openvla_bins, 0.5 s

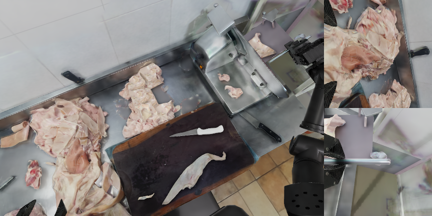R 585 -269 870, 24 -33 91, 60 79 13, 11. L -417 330 714, -1 -55 84, 100 -2 -1, 95. Camera 964, 0 -38 -93

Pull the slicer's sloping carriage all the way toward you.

137 146 121 128 128 128 21 128 128 128 128 128 128 255
